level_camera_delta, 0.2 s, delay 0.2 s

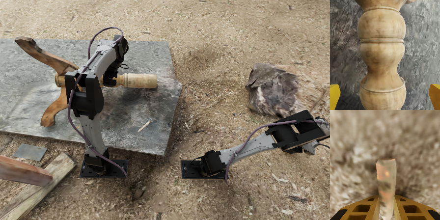R 623 877 274, -2 100 -1, -31 -2 -95, 13. L -293 686 599, -51 83 22, -6 -29 96, 94. Camera 838, 0 87 49, 100 0 0

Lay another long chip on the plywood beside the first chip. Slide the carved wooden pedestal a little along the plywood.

R500467503501499496494 L485522504495500500499
